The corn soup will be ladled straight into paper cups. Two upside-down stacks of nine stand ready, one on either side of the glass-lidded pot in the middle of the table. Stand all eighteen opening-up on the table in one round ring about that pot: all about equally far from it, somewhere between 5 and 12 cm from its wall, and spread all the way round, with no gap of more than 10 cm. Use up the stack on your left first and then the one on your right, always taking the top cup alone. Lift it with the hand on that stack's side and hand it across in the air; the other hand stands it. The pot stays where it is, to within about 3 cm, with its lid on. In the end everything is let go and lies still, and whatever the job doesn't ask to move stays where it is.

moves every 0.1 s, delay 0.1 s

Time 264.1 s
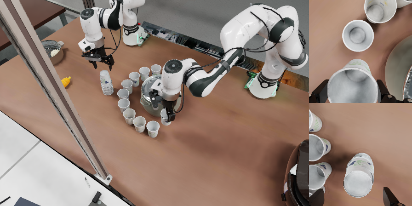C553 R425723481503600499402503517089e452607588 L518731402497600503473497596072e622626451

R494502498502502503500 L507501488497499496490
R494502498502502503500 L508502488497499496490
R495502498502502503500 L506502491498499496490
R495502498501502502500 L504502494
R497503499 L502501496
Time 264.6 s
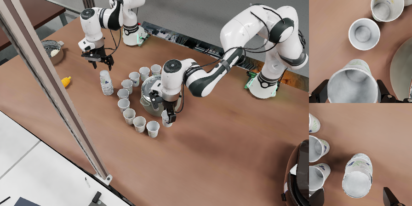C553 R424723481501600499402501519089e452607587 L520730399501600500472500596072e622626451

R498502500 L500501498
hold
hold
hold
hold
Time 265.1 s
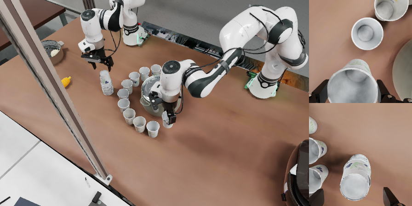C553 R423724480500600500402500520089e453607586 L520731398501600500472501596072e621627451

hold
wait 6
R501501501 L501507500
R501503501 L501515500
R501508502 L500530500
R501513503 L500543500
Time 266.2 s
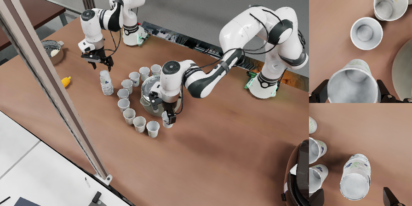C553 R423724480500600500402500520089e453607586 L520733399502600500472500596072e620629450

R502518504 L499549499
R502523504 L499549499
R501525501 L499540499
R501525499 L500531500
R502525498 L500522500
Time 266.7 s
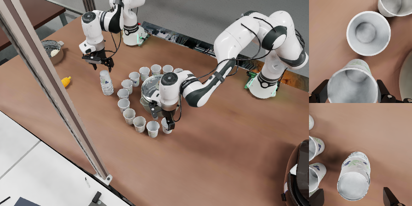C553 R423728482499600502402499520089e453608585 L520749398503600501472500596072e617633448

R503524497 L500516500
R504522497 L500514500
R505521497 L501514500
R505518497498499498500 L501515500
R505516497498499498500 L501515500
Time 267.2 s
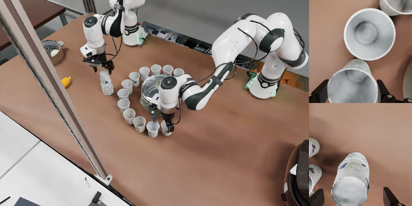C553 R422733482498600503402497521089e454609582 L519754398503600500472500596072e615636447

R505513496498499498500 L501512500
R505511496498499497500 L501509501
R505510496497499497500 L501505501
R505509496497499497500 L501504500
R504509496497499498500 L501503500
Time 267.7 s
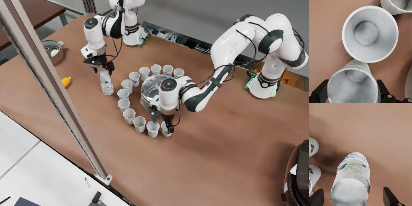C553 R423734482499600502402498520089e455609581 L519755399503600501472500596072e615637447

R503509498 L501503500
R502507500 L502503501
R501504500 L502502501
L502500501
L502499501
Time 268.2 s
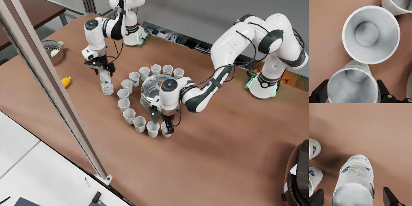C553 R424737481500600500402500520089e455610581 L519757398501600500472501596072e615637447

R499498500 L502499501
R499498500 L502499501
R499498500 L501499501
R500498500 L501499501
R500498500 L501499501
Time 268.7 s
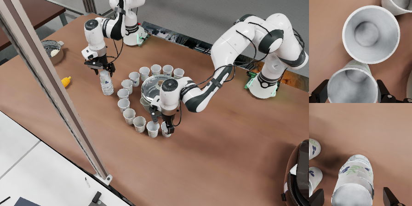C553 R423737481500600500402500520089e455610581 L519757398501600500472501596072e615636447

R501498500 L501499501
R501498500 L501499501
R501498500
R500498500
R500498500
R500498500
R500498500
R500498500
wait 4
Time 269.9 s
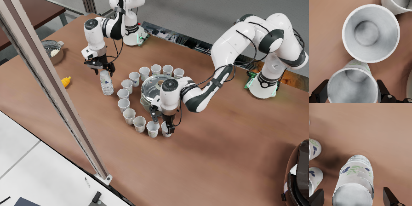C553 R424736481500600500402500520089e455609581 L520756398501600500472501596072e615636447

hold
R500500501501500500460 L500499500500500500517
R500500501501500500460 L500499500500500500517
R500500501501500500460 L500500500500500500517
R500500501501500500460 L500500500500500500511
R500500501501500500460 L500490500
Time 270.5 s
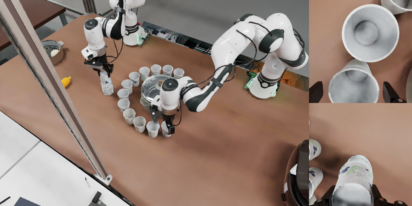C553 R424736481500600500402500520056e455609581 L520756399501600500472500596089e616635448

R500500501501500500460 L500481500
R500490501501500500460 L500457503
R500480500 L501437505
R499455500 L502420513
R498434500 L502411520
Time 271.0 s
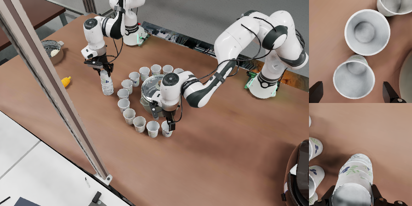C553 R424733481501600501402501519056e454608584 L520742400501600501472499596089e620630450

R507419496497501497490 L503412528500499502500
R517413492494501494490 L503417533502498504500
R530428487490501486490 L502437530508495511500
R539446483487501480490 L502455526515493517500
R546465480484501475490 L503471519520492521500
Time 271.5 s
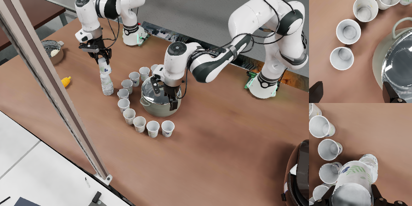C553 R431703477514599492403515518056e450605594 L519710412492599509472489595089e632617455

R547476478483501473490 L504479511521492524500
R546482477483501472490 L503481509521491525500
R546485477482501472490 L502480511520491525500
R546486478481501472490 L501478514520491525500
R547486478481502472490 L500477515520492524500
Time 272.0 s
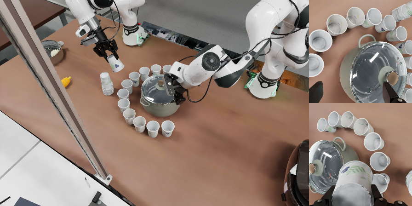C553 R449693468550582472416554510056e448604598 L519700418459583537473450582089e643610455

R547487478482503472490 L500477515520492524500
R546488479482503472490 L499478514520491523500
R545491478483503473490 L499478514521492523500
R544494478484502473490 L499478516521492523500
R543498476485502473490 L498478516521493523500
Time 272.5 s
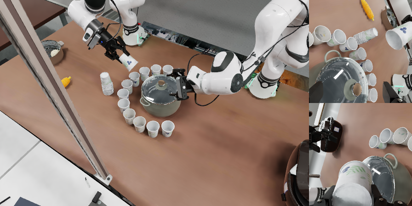C553 R469682460576546455445583492056e449604596 L517691424431551552488422561089e650607455

R543501474485501474490 L498479517521493523500
R541505473487501476490 L496480516521493521500
R541508472488502478490 L495482516520494520500
R540510473491502483490 L493485515516495516500
R540511473494502488490 L490488515514496514500
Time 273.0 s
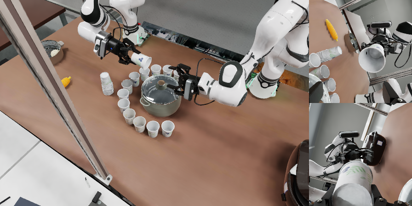C553 R486676451586506449477593472056e453607586 L516681431417513554510408537089e652607455

R533512477498501493490 L486494513510497509500
R526511479 L484498512507498506500
R514511483 L486503507504500502500
R506512487 L490505503
R501514490502502501490 L492507499
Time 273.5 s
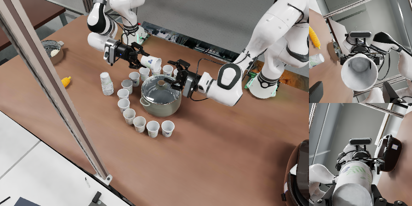C553 R495675447586498449484593468056e458610580 L513678435415501552517406530089e651607455

R500515492503502501490 L493507498
R500516493503502502490 L493507498
R501515493503501502490 L493507498
R500512494502501502490 L493506498
R500507495 L493503497
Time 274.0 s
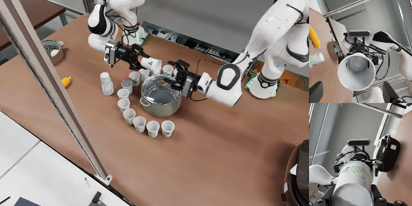C553 R496679445586499449483594469056e458611578 L513679436415501552517406529089e650607454

R499502497 L494501497
L496499497
R499497500 L499498499
R499497501
R500498502 L502499501
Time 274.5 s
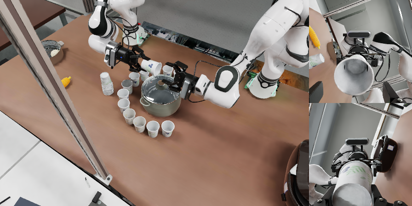C553 R495680444586500448481593470056e459611577 L511680434415500552517406529089e649609453

R500499502 L502499501
R500499502 L502499501
R500499502 L502499501
R500499502 L502499501
R500499502 L502499501
R500499502 L502499501
R500499502 L502499501
R500499502 L502499501
R500499502 L502499501
R500499502 L502499501
R500499502 L502500501
R500499502 L502500501
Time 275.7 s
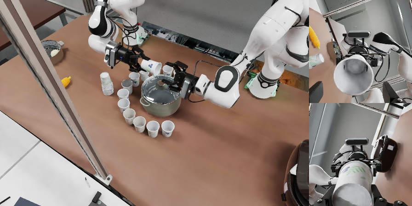C553 R495680444586500448482594470056e459611577 L511679434415500552517406529089e649608453

R500499502 L502501501
R500499502 L502501501
R500500502 L502502501
R500500502 L496501504
R500501502 L490501506
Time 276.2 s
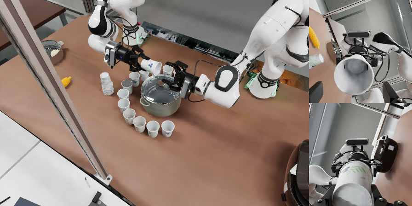C553 R495679444586500448482594470056e459611577 L511679435415500552517406529089e649608453

R500501502 L484500508
R500501502 L478500509
L475500508
L472500507
L473501505
